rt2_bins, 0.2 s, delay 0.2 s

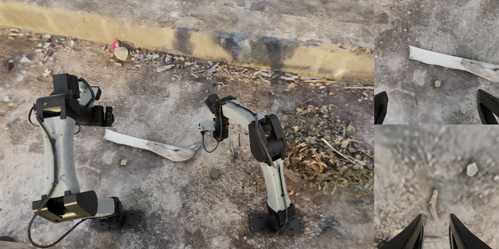R 379 -111 35, -1 0 -100, 100 -2 -1, 30. L 279 350 321, 49 -1 -87, -1 -100 1, 98. Camera -166 5 941, 56 4 -83, 3 -100 -3

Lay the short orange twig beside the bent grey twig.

0 129 128 123 128 127 128 178 128 128 128 128 128 128 0
